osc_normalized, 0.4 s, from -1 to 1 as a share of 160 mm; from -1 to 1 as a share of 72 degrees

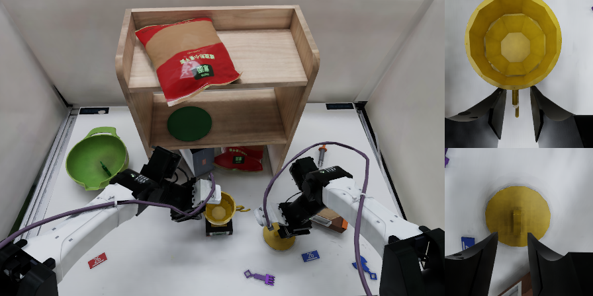R 251 -180 57, -18 45 -88, 95 30 -4, 36. L 286 58 114, 4 -72 -70, -100 -3 -3, 29. Camera 0 11 831, 56 -2 -83, -1 -100 2

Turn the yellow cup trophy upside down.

[-0.001, 0.000, 0.004, 0.001, 0.001, -0.004, 0.20, 0.001, 0.000, -0.004, -0.001, 0.005, -0.001, 0.32]
